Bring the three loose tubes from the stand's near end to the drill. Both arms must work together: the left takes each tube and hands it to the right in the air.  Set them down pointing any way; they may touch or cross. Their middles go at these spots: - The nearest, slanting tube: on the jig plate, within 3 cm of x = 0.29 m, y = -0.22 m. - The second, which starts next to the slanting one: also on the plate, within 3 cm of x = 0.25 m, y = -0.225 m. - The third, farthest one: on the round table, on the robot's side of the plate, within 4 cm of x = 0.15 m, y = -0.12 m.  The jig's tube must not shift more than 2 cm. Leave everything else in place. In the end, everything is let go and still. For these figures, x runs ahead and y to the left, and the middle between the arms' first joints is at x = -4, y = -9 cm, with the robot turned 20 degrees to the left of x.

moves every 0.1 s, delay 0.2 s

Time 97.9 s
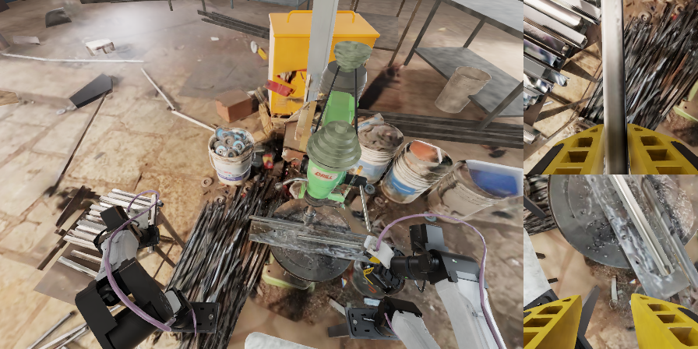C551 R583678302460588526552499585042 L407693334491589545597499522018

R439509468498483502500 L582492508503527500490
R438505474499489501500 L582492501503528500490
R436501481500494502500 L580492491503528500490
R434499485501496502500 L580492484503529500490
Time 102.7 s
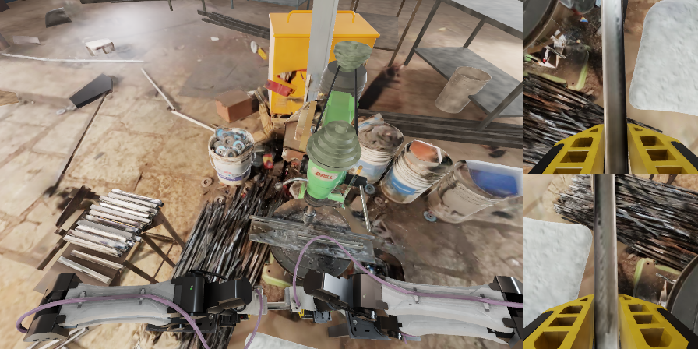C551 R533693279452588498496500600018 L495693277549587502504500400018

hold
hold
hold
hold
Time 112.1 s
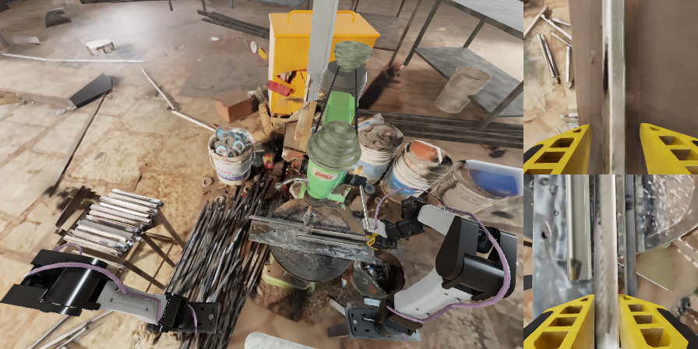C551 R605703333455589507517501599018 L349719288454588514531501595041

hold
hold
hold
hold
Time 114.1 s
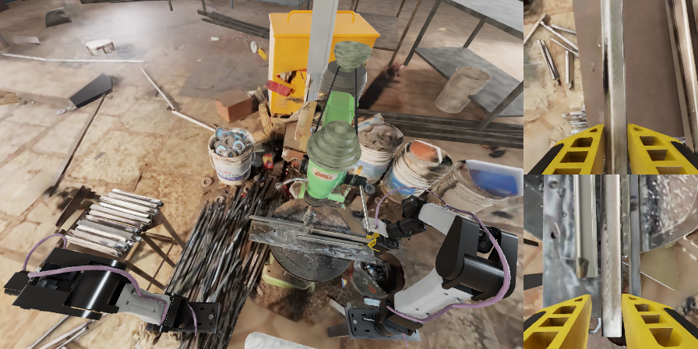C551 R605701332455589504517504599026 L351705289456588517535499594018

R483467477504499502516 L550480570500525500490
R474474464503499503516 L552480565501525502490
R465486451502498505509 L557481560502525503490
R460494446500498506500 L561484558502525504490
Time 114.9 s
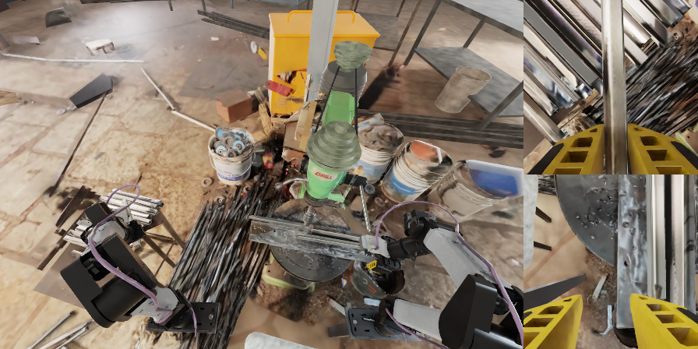C551 R593691311455589505513501599041 L389696336478589539586499552018

R443496470499499505500 L578486526504526503490
R443497472498501505500 L580487519504526503490
R444496476498504505500 L581487510504526502490
R445494479498506504500 L582488504504527502490
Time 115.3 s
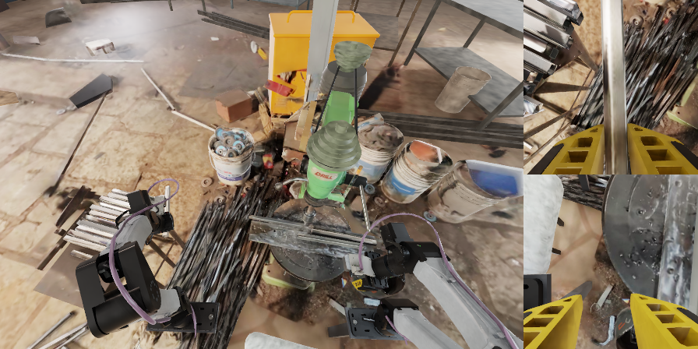C551 R576691298453589501501499600041 L416695346492589545598499520018

R446490482499508503500 L580488494504527501490
R445487485500510503500 L581489488504528501490
R443484487501510504500 L578489478504528500490
R438479489503510506500 L577489472504529500490
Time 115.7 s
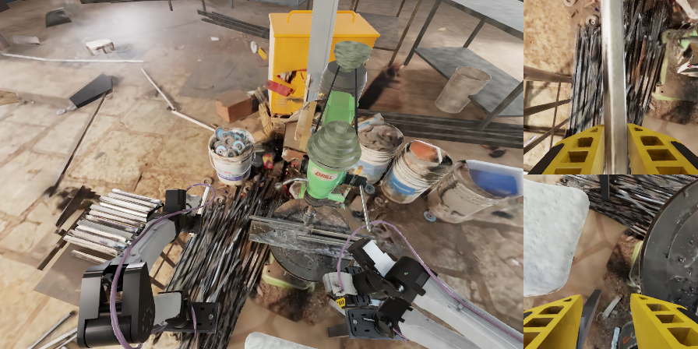C551 R560690285455589493490503600041 L445695346508589545599499484018

R440475494504510508500 L572489462504529500490
R443473496504509511500 L568490455504530499490
R458477503503509511500 L561491447504530499490
R469479505503507512500 L555492443504531499490
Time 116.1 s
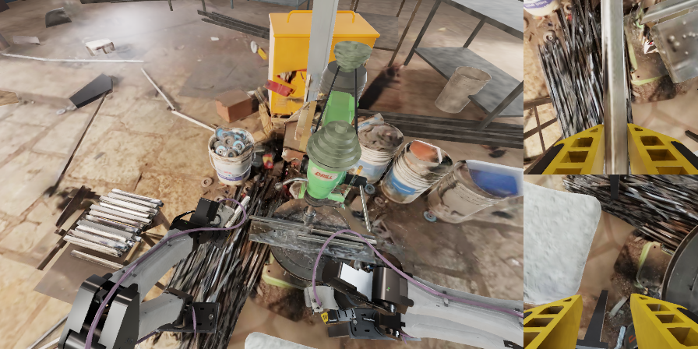C551 R547690277461592492490505599041 L471694334525589539586499448018

R478482506503505511500 L547495438503531499490
R481484504503502510500 L539496435503531498490
R481484503503501510500 L529497433503530498490
R481484503502500510500 L523497432503530498490
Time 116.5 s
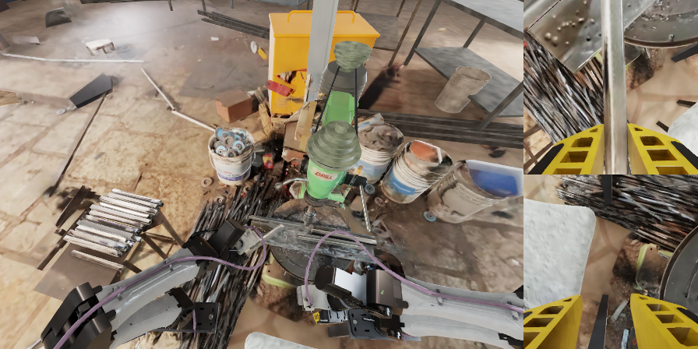C551 R543688278459591496497503600041 L490695313538589526558499418018

R483484503502500509500 L515495435502529498490
R487487503502500507500 L508494438502527497490
R486503501501500505500 L503493452502521497490
R485519499 L502493462502516497490
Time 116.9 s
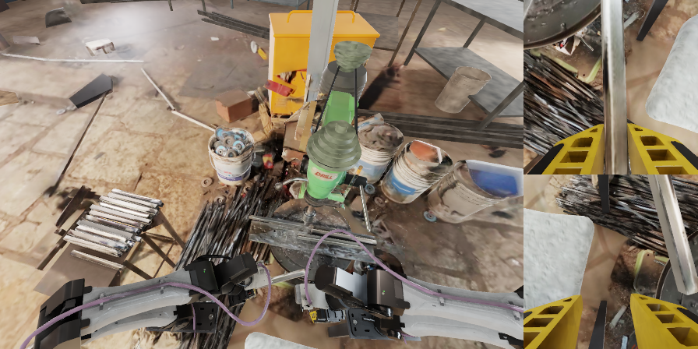C551 R539685279454589498497501600041 L497696289546589509522499402018

R485531499 L502494482501507498490
R488539499 L502494495501501497490
R493528500 L503494501501498497490
R496516500 L503493502502497497490
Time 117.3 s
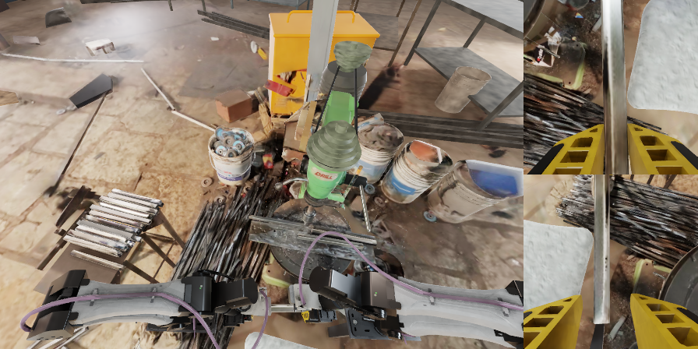C551 R534687279450587498497500600041 L497696277546589500501499400018

R499508500 L504493503502497496490
R503509499 L504493503502498496490
R507511499500499496500 L504493502501499496490
R508512499499499496500 L503495501501499497490
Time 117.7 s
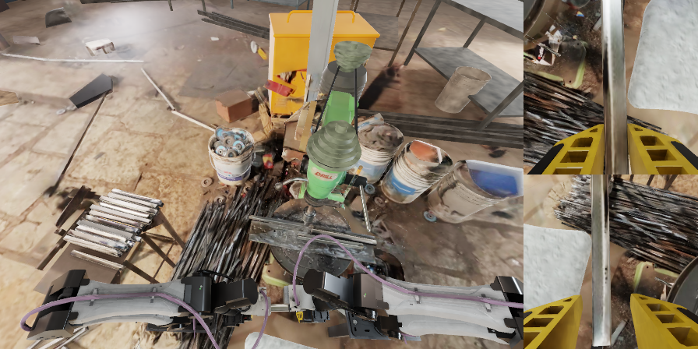C551 R531691279449586499497500600041 L496696277546589501503499400018

R508511499499499496500 L503497501
R507509499499500496500 L503498500
R503504499 L502498500
R502502500 L502498500
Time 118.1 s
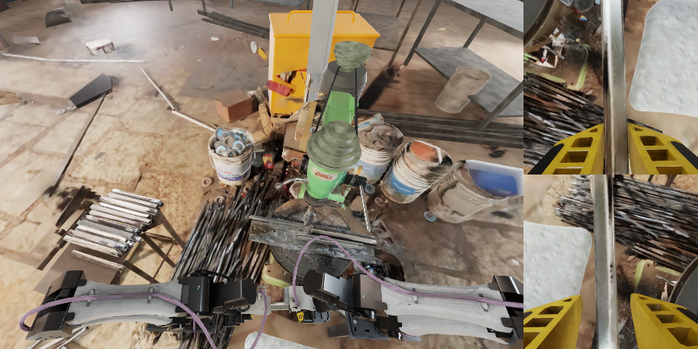C551 R532693279451587498497500600041 L497695277548588502504500400018

L502498500
L502498500
L502498500
L502498500
L502498500
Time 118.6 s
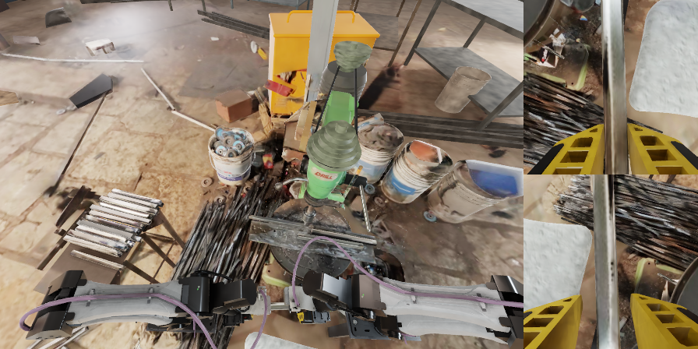C551 R532694279452587498497501600041 L497695277548588502504500400018

hold
hold
hold
R499499500500499501460
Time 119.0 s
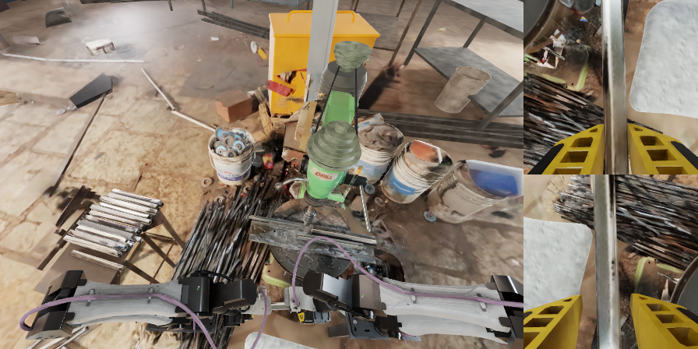C551 R533694278452588498497501600041 L497694277548587502504500400018

R499499500500499501460
R499499500500500501481
R499499500500500501483
R499499500500500501483
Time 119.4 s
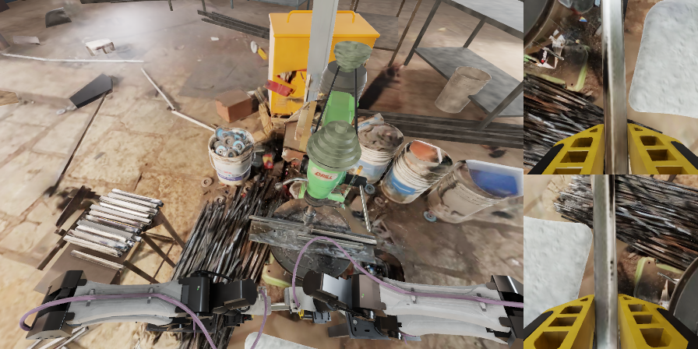C551 R533694278452588498496501600018 L497694277549587502504500400018

R499499500500500501483
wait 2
L501499500500500500523
L501499500500500500523
L500499500500500500519
R497497500 L495505500
R496496500 L492508499499500504500
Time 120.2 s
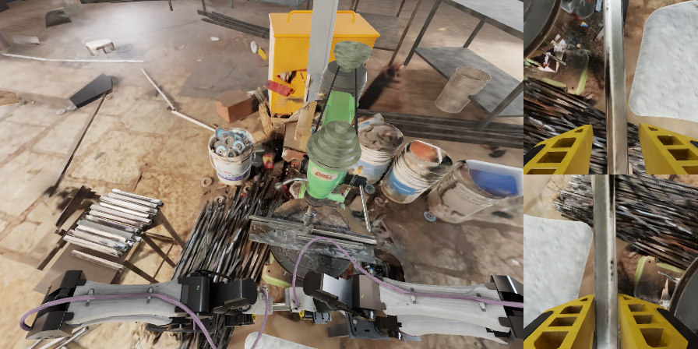C551 R533695278453588498496501600018 L499692277551586502504500400039

R496496500 L492508499499500504500
R496496500 L484496500499500504500
R496496501 L478484500500499504500
R497496501 L477478517499489503500
R496496501 L480477534499480502500
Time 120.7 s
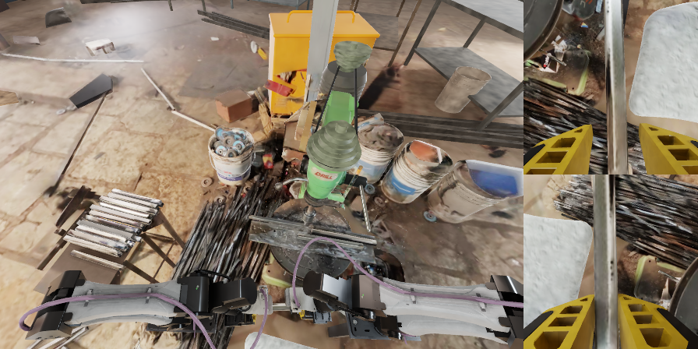C551 R533695278453588498496501600018 L498692277551586502504500400039

R510497507500501502490 L482491550499470504500
R523498513500502501490 L484503552498468505500
R540501521500504500490 L484508554498467504500
R554507521500503497490 L483507558499466502500
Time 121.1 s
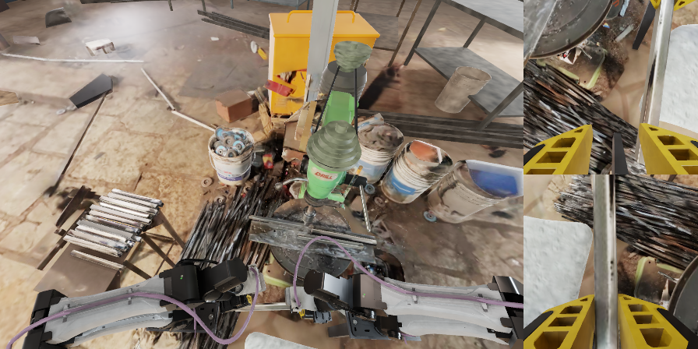C551 R534694280451587498498501600018 L493685289550585515527500404039

R561512519499501494490 L481502560501465499500
R562512516498499494490 L477501560502465498500
R561512513497497494490 L472500559502465497500
R560513509495495494490 L467498559503465497500
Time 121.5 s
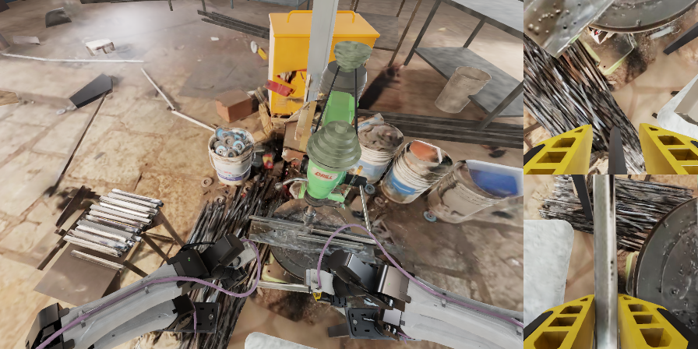C551 R548692291447585507510498600018 L486689306536589528562500421039

R558513505494492495490 L460498556504465497500
R554510502493490498490 L455498553504465498500
R548505503494489500490 L448499549504464498500
R542498507496488503490 L444500546503464499500
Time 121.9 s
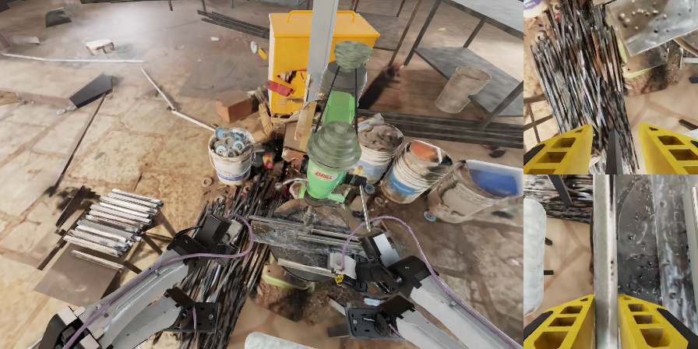C551 R569694301453587514521496598018 L473691323522589540587500451039

R538495513498488505490 L437500540504464499500
R536495516498489506490 L433500534504465500500
R533496519498491506490 L428499527504465500500
R530496522497492506490 L426500522503465500500
